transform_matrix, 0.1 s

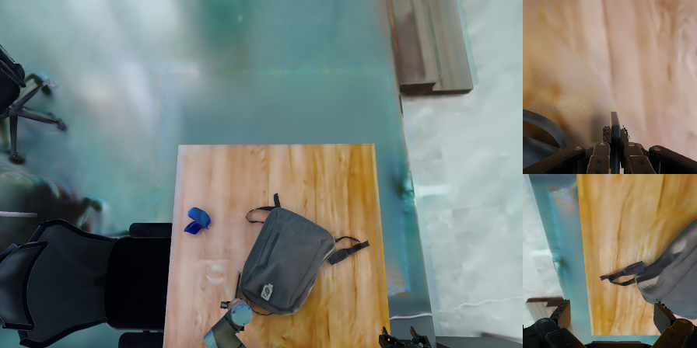R 373 -408 416, 48 1 -87, 0 100 1, 88. L 417 180 76, 3 21 -98, 13 97 21, 10. Camera 548 -8 1710, 27 4 -96, 1 -100 -4
right matrix: -0.875 0.001 0.484 0.373 0.004 1.000 0.006 -0.408 -0.484 0.007 -0.875 0.416; gripper: 0.088
left matrix: -0.991 0.131 0.030 0.417 0.135 0.969 0.208 0.180 -0.002 0.210 -0.978 0.076; gripper: 0.010

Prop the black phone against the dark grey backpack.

left matrix: -0.991 0.132 0.029 0.417 0.135 0.969 0.209 0.177 0.000 0.211 -0.978 0.076; gripper: 0.000
